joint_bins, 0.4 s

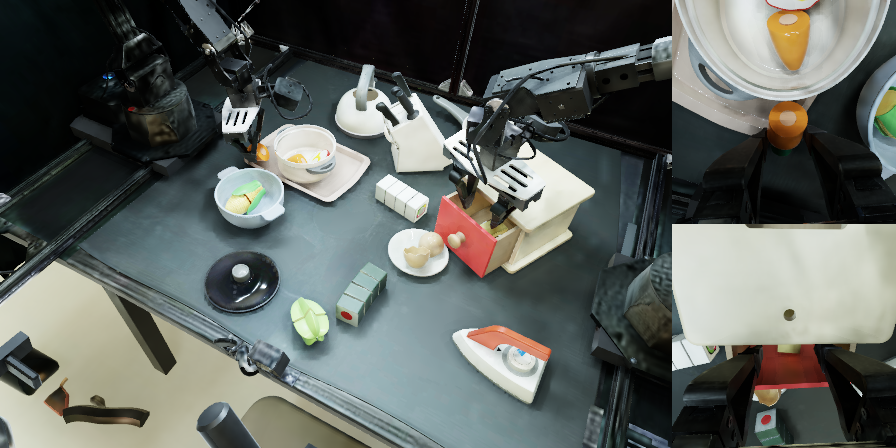R joints 0 -2 32 -8 64 121, 22 -174 90, 14 -9 -99, -45 -89 2, 46. L joints 2 -17 61 7 38 -29, 23 262 38, 8 -13 -99, -90 -43 -1, 32. Camera -530 -223 631, 58 32 -75, 48 -88 0

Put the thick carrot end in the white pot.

151 132 93 112 177 153 208 118 105 99 138 185 61 68
